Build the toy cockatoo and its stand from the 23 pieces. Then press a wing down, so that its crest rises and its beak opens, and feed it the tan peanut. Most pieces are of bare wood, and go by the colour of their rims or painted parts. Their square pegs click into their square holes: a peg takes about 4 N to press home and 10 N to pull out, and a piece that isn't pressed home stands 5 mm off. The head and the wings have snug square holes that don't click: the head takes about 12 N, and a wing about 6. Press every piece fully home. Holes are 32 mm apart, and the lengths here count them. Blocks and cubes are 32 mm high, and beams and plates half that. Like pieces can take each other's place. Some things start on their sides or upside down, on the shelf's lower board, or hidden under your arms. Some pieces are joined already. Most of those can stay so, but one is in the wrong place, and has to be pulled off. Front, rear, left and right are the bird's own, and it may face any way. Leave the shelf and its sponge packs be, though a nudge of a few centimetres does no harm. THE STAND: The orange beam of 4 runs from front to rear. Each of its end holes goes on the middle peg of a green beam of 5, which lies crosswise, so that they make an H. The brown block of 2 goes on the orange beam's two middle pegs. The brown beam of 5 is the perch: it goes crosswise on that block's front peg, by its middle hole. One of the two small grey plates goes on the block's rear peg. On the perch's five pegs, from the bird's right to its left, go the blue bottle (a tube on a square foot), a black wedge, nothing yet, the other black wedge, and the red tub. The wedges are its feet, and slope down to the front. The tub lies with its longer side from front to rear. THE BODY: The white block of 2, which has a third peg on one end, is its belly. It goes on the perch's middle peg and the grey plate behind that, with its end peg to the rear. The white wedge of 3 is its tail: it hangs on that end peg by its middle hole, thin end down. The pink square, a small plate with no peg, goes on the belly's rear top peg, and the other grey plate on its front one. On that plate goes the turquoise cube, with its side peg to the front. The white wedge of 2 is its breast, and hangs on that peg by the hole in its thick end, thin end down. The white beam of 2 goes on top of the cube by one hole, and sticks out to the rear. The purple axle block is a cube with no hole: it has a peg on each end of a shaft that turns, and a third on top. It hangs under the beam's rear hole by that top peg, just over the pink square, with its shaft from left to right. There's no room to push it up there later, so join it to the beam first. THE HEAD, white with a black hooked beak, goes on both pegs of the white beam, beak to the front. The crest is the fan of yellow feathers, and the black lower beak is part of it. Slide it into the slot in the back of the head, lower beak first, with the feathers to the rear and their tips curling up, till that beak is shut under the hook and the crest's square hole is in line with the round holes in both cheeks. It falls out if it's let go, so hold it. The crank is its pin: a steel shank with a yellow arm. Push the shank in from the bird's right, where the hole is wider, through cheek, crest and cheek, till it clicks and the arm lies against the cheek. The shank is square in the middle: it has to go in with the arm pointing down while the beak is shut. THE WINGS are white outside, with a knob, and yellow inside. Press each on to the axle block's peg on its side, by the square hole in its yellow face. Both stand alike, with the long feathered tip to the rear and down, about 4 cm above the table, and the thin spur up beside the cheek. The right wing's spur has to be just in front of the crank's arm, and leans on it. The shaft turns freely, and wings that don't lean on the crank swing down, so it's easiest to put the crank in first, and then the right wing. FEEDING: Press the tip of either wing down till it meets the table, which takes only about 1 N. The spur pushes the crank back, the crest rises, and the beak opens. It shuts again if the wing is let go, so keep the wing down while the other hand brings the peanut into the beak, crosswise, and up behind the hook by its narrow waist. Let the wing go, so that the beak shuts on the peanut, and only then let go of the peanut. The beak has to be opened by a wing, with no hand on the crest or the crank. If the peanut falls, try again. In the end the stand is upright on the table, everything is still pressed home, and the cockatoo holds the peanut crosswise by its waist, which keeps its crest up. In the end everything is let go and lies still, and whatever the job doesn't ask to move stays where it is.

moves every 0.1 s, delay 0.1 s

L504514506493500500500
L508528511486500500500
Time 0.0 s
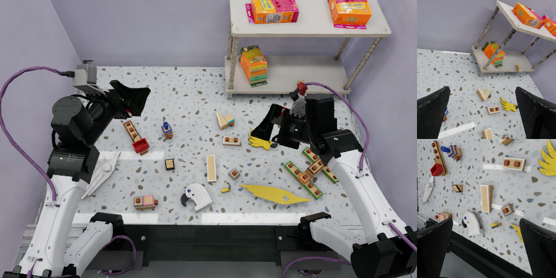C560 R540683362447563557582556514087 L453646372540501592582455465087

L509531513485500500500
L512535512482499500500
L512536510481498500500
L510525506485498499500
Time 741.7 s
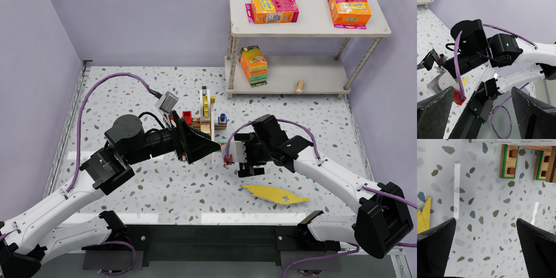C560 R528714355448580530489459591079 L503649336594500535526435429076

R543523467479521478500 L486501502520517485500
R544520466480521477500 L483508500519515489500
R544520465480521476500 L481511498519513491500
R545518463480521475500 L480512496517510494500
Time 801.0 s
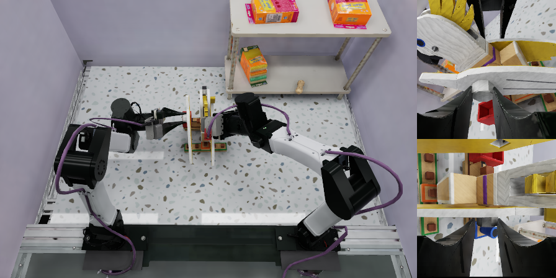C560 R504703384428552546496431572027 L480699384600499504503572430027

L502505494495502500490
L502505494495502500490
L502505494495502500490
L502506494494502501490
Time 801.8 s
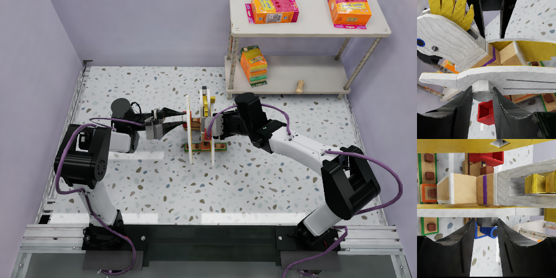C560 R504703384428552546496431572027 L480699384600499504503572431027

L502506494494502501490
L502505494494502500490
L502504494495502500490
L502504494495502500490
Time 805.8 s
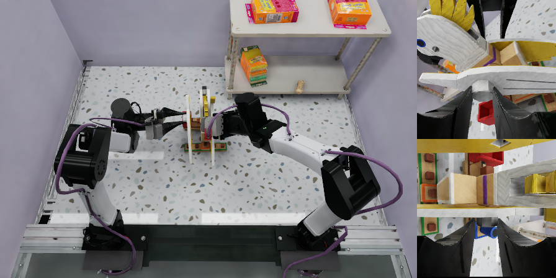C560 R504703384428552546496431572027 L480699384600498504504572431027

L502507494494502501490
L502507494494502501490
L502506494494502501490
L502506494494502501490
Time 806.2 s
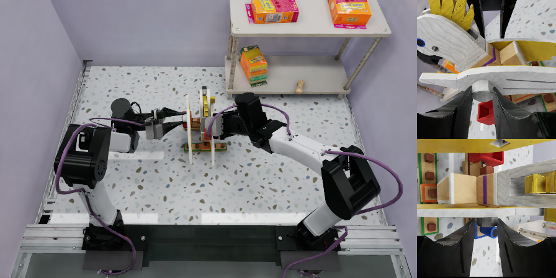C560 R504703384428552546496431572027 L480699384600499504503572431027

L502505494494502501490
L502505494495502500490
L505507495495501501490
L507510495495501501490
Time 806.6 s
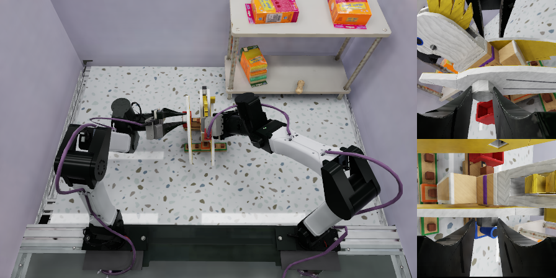C560 R504703384428552546496431572027 L480700384600499504503572430027

L508511495495501501490
L508513495494501501490
L507515496494501501490
L506515497494501501490
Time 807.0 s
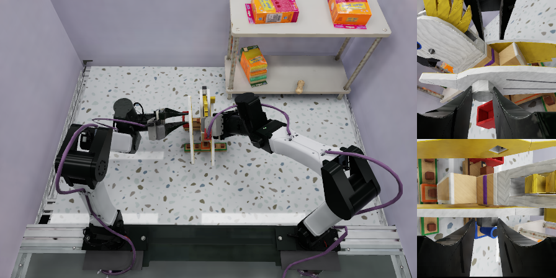C560 R504703384428552546496431572027 L482700384600499504503572431027

L507514497494501501490
L508512497495501501490
L507509497495502501490
L506508497495502501490
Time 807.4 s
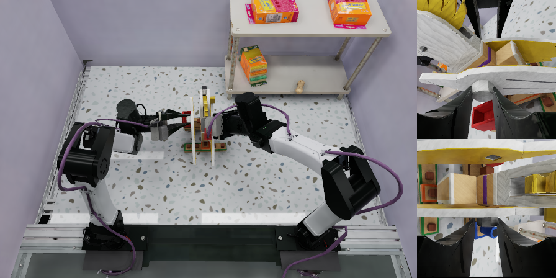C560 R504703384428552546496431572027 L483702384600499504503571430027

L504508497495502501490
L503509496494501501490
L503510495494502501490
L503510495494502501490
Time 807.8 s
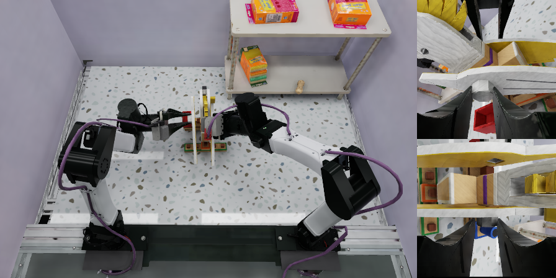C560 R504703384428552546496431572027 L484702385600499504503572431027

L502510495494502501490
L502509495494502501490
L502509495494502501490
L502509495494502501490
L502509494494502501490
L502509494494502501490
L502509494494502501490
L502509495494502501490
L502509494494502501490
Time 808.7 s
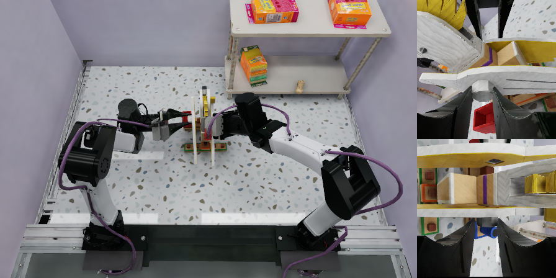C560 R504703384428552546496431572027 L484702385600499504503572431027

L502508495494502501490
L502507495495502500490
L502507495495502500490
L502507495495502500490
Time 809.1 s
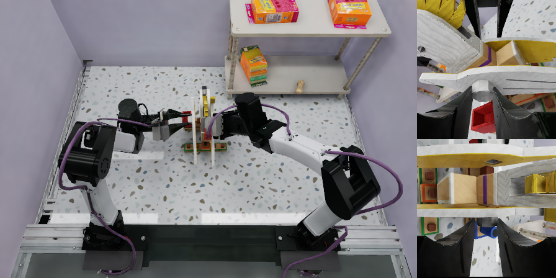C560 R504703384428552546496431572027 L484703385600499504503571430027

L502505495496502500490
L502504495496502500490
L502504494496502501490
L502504494496502501490
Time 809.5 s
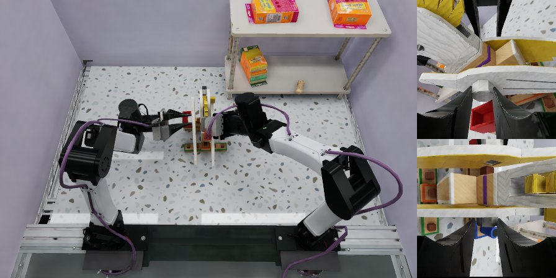C560 R504703384428552546496431572027 L484703385600499504503571430027

L502505495496502501490
L502503495496502500490
L502502495497501500490
L502502495497501500490
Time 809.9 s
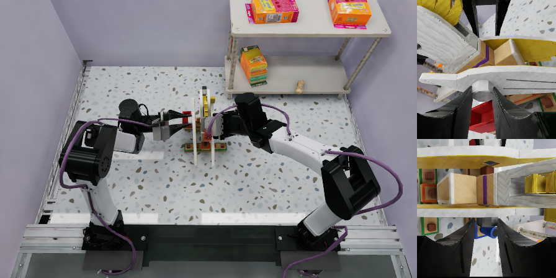C560 R504703384428552546496431572027 L484703385600500504503571429027

L502502495497502500490
L501502495496502500490
L501502495497502500490
L502503494497501500490
L502504493497501500490
L503504492496501500490
L503505491496502500490
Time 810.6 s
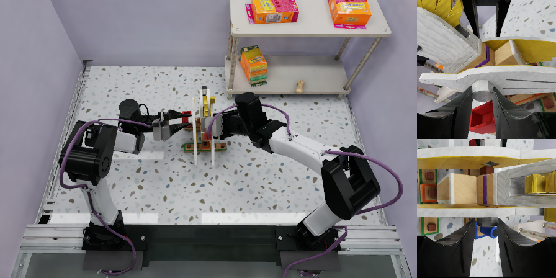C560 R504703384428552546496431572027 L485703385600500504503571430027

L502505491496502500490
L501506491495501500490
L501506492495501501490
L501507492495501501490
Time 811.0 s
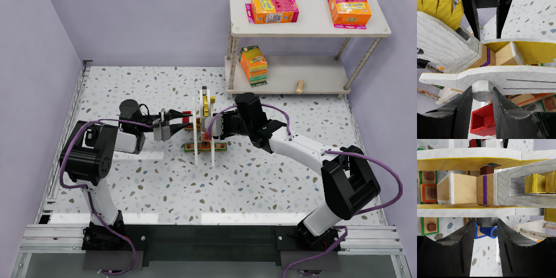C560 R504703384428552546496431572027 L485703385600499504503572431027

L501507492494501501490
L501507492495501501490
L500506492495501501490
L500506492495501500490
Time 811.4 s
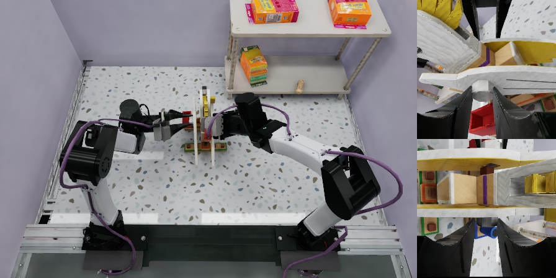C560 R504703384428552546496431572027 L485703385600499504503571430027

L500506492495501500490
L500505492496501500490
L500506491495501501490
L500507491495501501490
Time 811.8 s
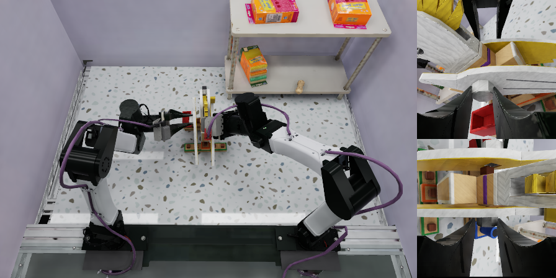C560 R504703384428552546496431572027 L485703385600499504503572430027

L500507491495501501490
L500507491495501501490
L500506492495501501490
L500506492495501501490
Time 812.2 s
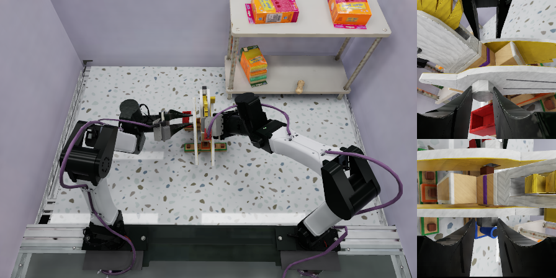C560 R504703384428552546496431572027 L485703385600499504503571430027

L500506492495501500490
L501505492496501500490
L500505492496501500490
L500506492495501501490
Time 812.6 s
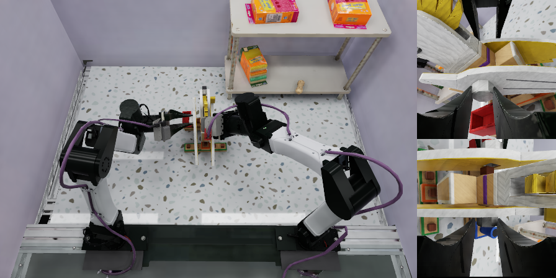C560 R504703384428552546496431572027 L485703385600499504503572430027

L500507491495501501490
L500507491494501501490
L501506491495501501490
L500506492495501500490
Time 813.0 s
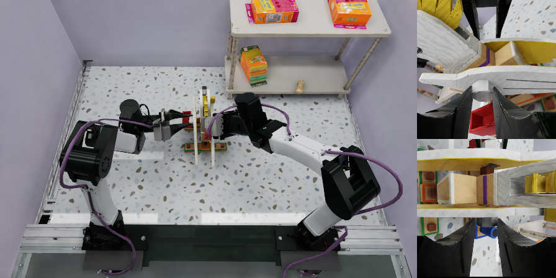C560 R504703384428552546496431572027 L485703385600499504503571430027

L500506491495501500490
L500505491496502500490
L500506491495502501490
L500507491495502501490
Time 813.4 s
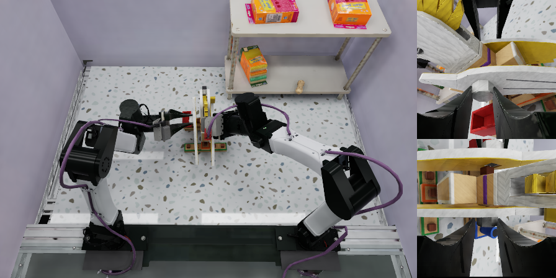C560 R504703384428552546496431572027 L485703385600499504503572430027

L500508491494501501490
L500507492495501501490
L500506491495501501490
L500508490495502501490
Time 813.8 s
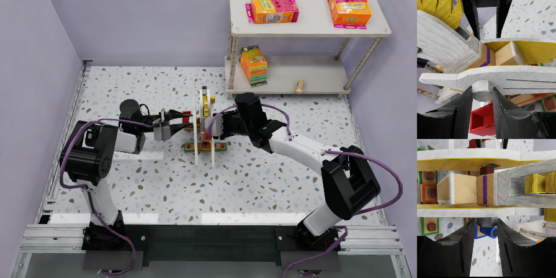C560 R504703384428552546496431572027 L485703385600499504503571430027

L500509489495502500490
L500510488496502500490
L500511487496501500490
L500512488494501501490
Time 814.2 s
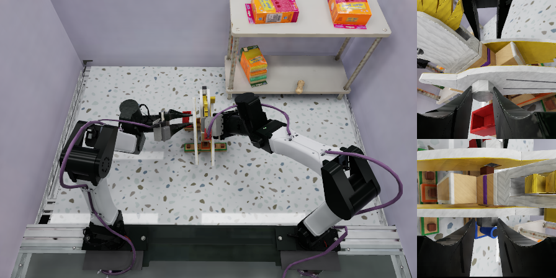C560 R504703384428552546496431572027 L485703385600499504503572431027

L500512489493502501490
L500511490494502501490
L500510491494501501490
L500510491494502501490
L500510491494502501490
L500510491494502501490
L500510491494501501490
L500510491494501501490
L500510491494501501490
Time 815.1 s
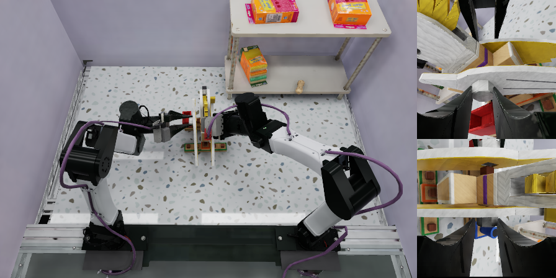C560 R504703384428552546496431572027 L485703384600499504503572431027

L500509491495502501490
L500508492495502501490
L500508492495501501490
L500507493496501500490
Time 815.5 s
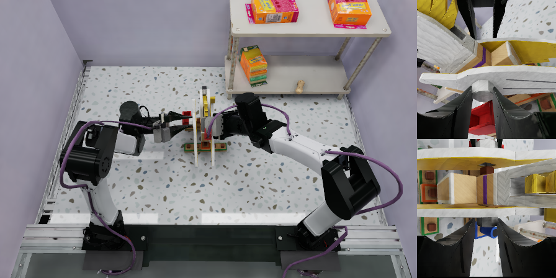C560 R504703384428552546496431572027 L485704384600499504503571430027

L500507493496501500490
L500506492496501500490
L500507492496501501490
L500507492496501501490
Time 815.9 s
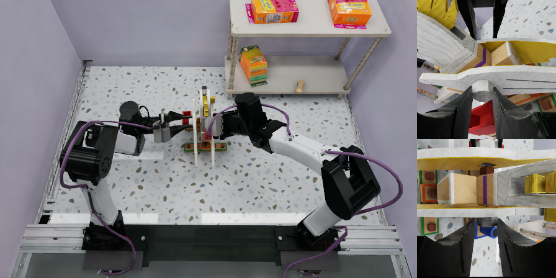C560 R504703384428552546496431572027 L485704384600499504503571430027

L500507493496501501490
L500506493496501500490
L500506493496501500490
L500505493496501500490
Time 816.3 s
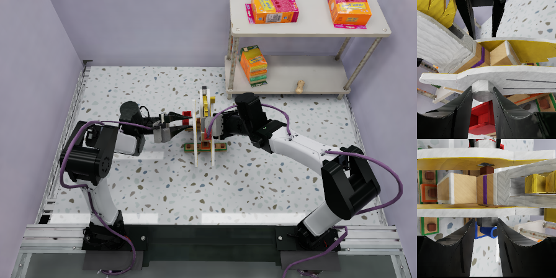C560 R504703384428552546496431572027 L485704383600500504503571430027

L500506492496501500490
L500506492496501500490
L500506492496502500490
L501506493496502501490
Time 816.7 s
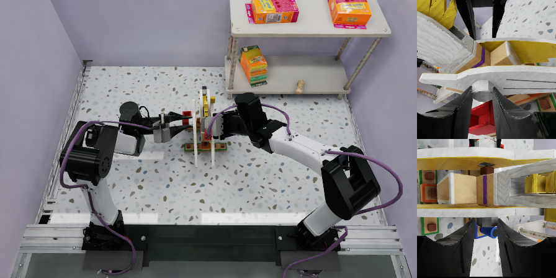C560 R504703384428552546496431572027 L485704383600499504503571430027

L500507493496501501490
L500507494496501501490
L500505494496501500490
L500505494497501500490
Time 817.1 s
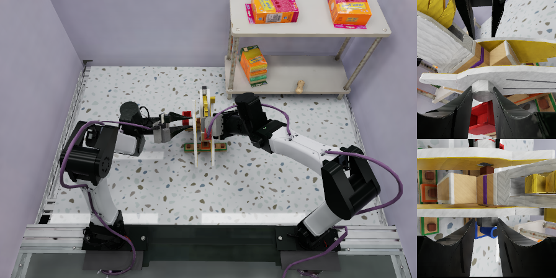C560 R504703384428552546496431572027 L485705383600500504503571429027

L501505494497501500490
L501505494496501500490
L500506494496501500490
L500506493496501500490
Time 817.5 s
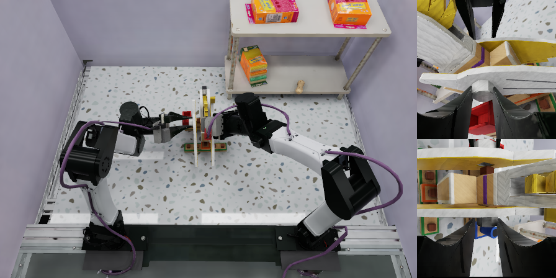C560 R504703384428552546496431572027 L485704383600499504503571430027

L501505494496501500490
L501504494496501501490
L501504495496501501490
L501504495496502501490
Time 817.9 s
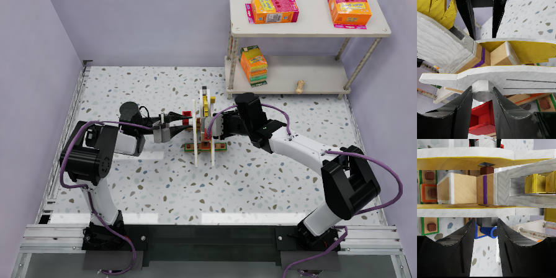C560 R504703384428552546496431572027 L485704383600499504503571429027

L501503495497501500490
L501501495
L501501496
L501501495
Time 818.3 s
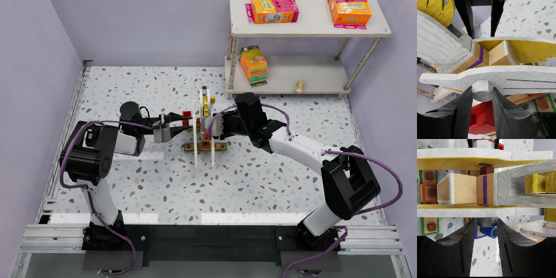C560 R504703384428552546496431572027 L485705383600500504503570429027

L501501495
L501502495497501500490
L501502495497501500490
L501502495497501500490
L501502495497501500490
L501502495497501500490
L501502495
L500502496
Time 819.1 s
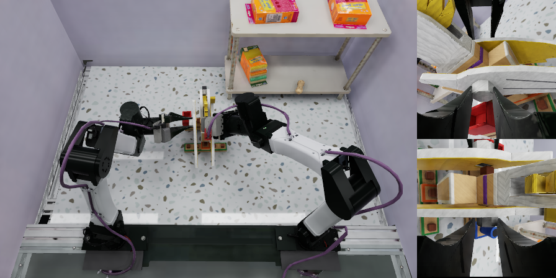C560 R504703384428552546496431572027 L485705383600500504503569428027

L500501497
hold
hold
hold
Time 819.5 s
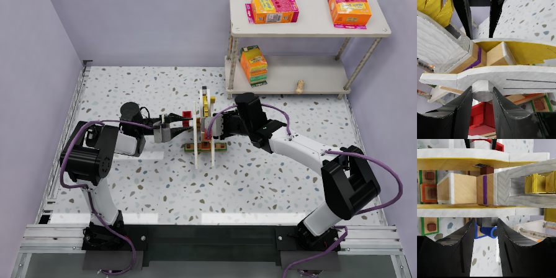C560 R504703384428552546496431572027 L485705382600500504503568427027

L499498500
L499496502501500501490
L499495503
L499494504502499501490
L500491505504499500490
L500489505505499500490
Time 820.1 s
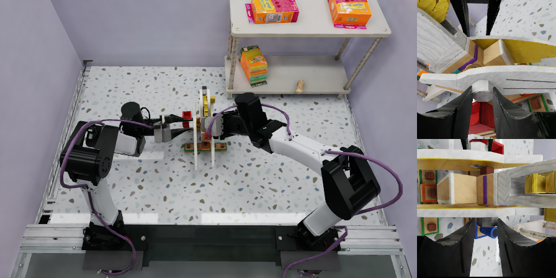C560 R504703384428552546496431572027 L485707382600501504502566425027

L500488505505500500490
L500488505505500500490
L500488505505500500490
L500487505506499500490
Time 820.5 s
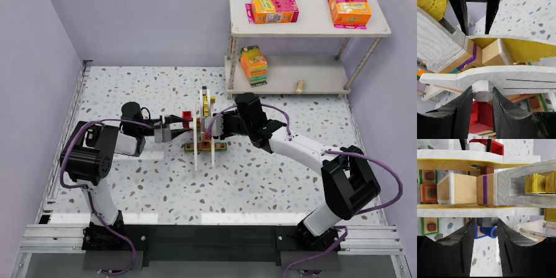C560 R504703384428552546496431572027 L485707382600501503502565424027

L500486506506499499490
L500486506506499499490
L500486505506500499490
L500487505505500499490
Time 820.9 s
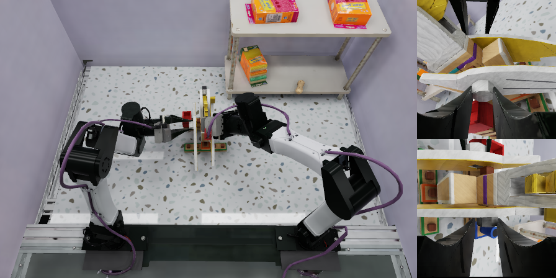C560 R504703384428552546496431572027 L485707382600501504502566425027

L500487505505500499490
L500487505505500499490
L500487505505500500490
L500487505505500500490
L500487505505500500490
L500486505506500499490
L500485505506500499490
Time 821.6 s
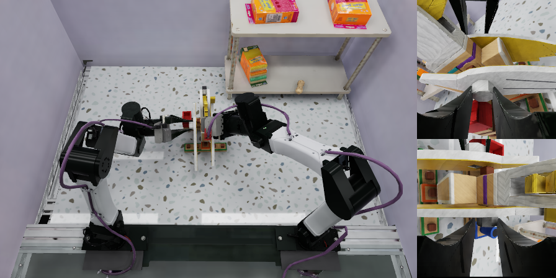C560 R504703384428552546496431572027 L485708382600502504502565424027

L500485505506500499490
L500486505506500499490
L500486505506500499490
L500486505506500499490
L500486505506500499490
L500486505506500499490
L500487505505500499490
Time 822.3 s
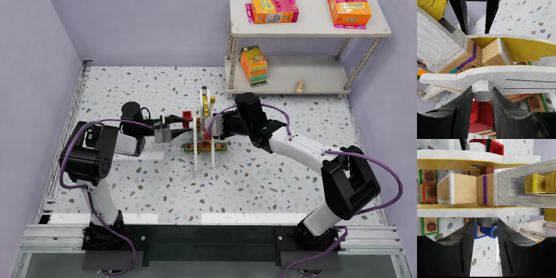C560 R504703384428552546496431572027 L485707382600502504502566425027

L500487505505500499490
L500487505505500499490
L500487505505500499490
L500488505504500499490
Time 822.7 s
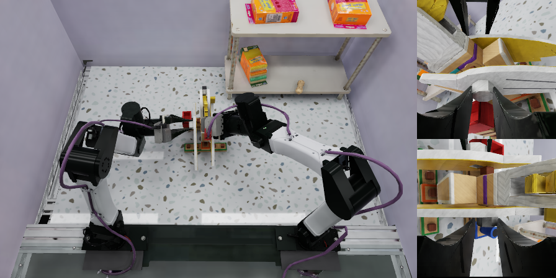C560 R504703384428552546496431572027 L485707382600501504502566425027

L500488505504500499490
L500488505504500500490
L500488505504500500490
L500489505504500500490
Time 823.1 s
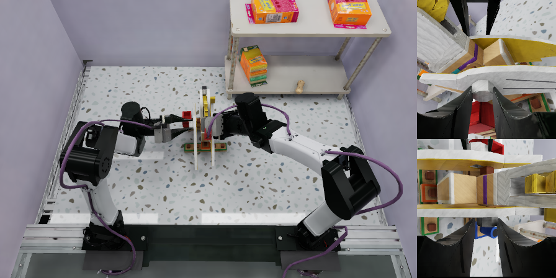C560 R504703384428552546496431572027 L485707382600501504502566425027

L500489504504500499490
L500490504504500499490
L500490504504500499490
L500491504504500500490
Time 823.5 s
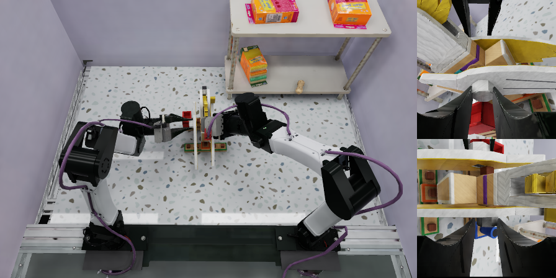C560 R504703384428552546496431572027 L485706383600501504502567426027

L500492504503500500490
L500492504503500500490
L500492504503500500490
L500491504504500500490
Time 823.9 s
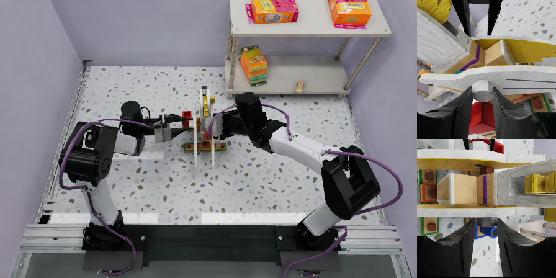C560 R504703384428552546496431572027 L485706383600501504502567426027

L500491504504500500490
L500491504504500500490
L500491504504500500490
L500490504504500499490
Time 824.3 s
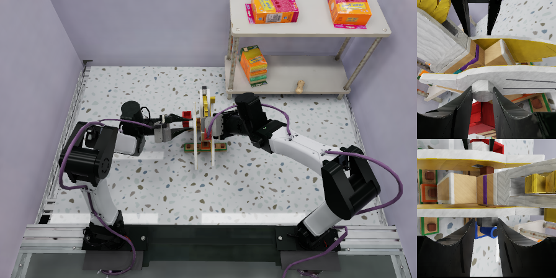C560 R504703384428552546496431572027 L485706383600501504502567425027

L500490504504500499490
L500490504504500499490
L500491504503500500490
L500492504
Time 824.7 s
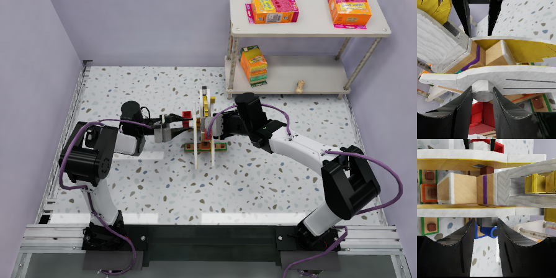C560 R504703384428552546496431572027 L485706383600501504502567426027

L500492504
L500491504504500500490
L500490504504500500490
L500491503504500499490
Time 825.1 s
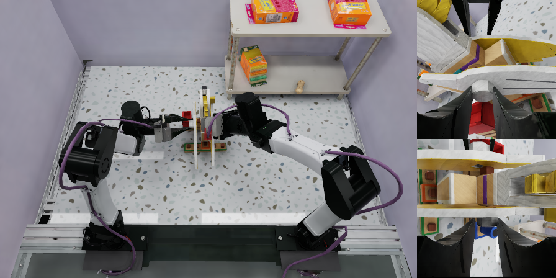C560 R504703384428552546496431572027 L485706383600501504502567426027

L500493502503500499490
L500494502
L499495502
L499496502
